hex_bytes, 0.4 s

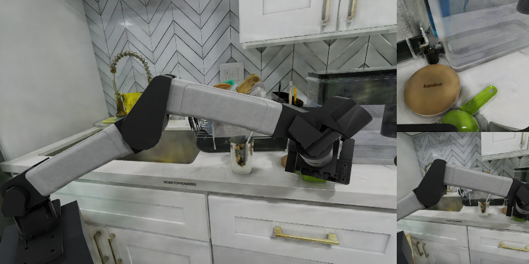R 276 288 428, 50 55 67, 80 -1 -60, 74. Camera 543, -3 32 95, 100 8 0

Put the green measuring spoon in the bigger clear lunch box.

80580A7F18098037F4129
